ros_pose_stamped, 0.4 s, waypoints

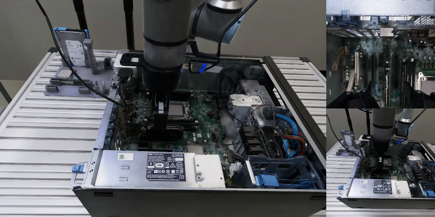R 441 -92 117, 0 0 -100, -100 3 0, 58. Camera 757 -111 482, -69 6 -72, 3 100 5
pose: {position: {x: 0.4413, y: -0.0923, z: 0.1171}, orientation: {x: -0.695, y: 0.719, z: 0.000, w: 0.001}}
gripper: {position: 0.0576}

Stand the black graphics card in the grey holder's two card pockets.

pose: {position: {x: 0.4416, y: -0.0921, z: 0.0849}, orientation: {x: -0.695, y: 0.719, z: 0.004, w: -0.002}}
gripper: {position: 0.0301}
